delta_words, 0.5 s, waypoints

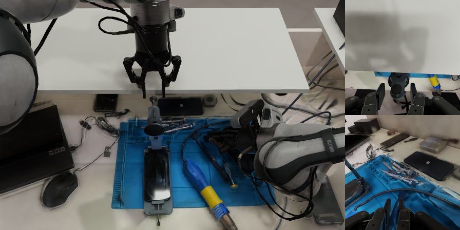R 110 777 554, -71 55 44, 62 20 76, 18. L -47 593 560, 2 92 -39, 100 0 5, 45. Camera 838, 0 77 64, 100 0 0

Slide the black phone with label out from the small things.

R right 0 open 1 L up 7 away 2 tipaway 0 close 1
